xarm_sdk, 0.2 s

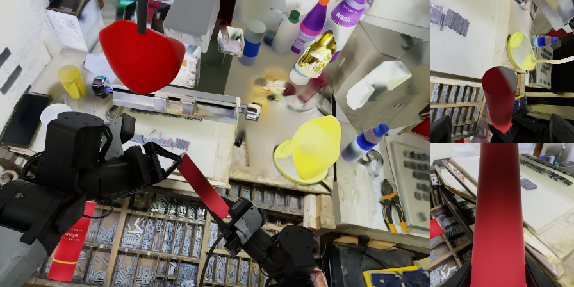R 335 12 134, 50 83 -25, 86 -48 14, 35. L 345 142 231, 62 -54 -57, 20 -60 78, 75. Camera 143 50 732, 50 2 -87, 26 -96 13
right.set_servo_cartesian([334.8, 11.9, 133.8, 150.6, -73.6, 89.1])
right.set_gripper_position(304)
left.set_servo_cartesian([345.4, 142.4, 231.3, 126.5, -15.0, 38.1])
left.set_gripper_position(648)

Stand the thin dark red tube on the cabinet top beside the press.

right.set_servo_cartesian([334.6, 11.8, 133.8, 150.5, -73.7, 89.3])
right.set_gripper_position(216)
left.set_servo_cartesian([356.7, 128.5, 219.5, 126.5, -14.8, 38.0])
left.set_gripper_position(643)
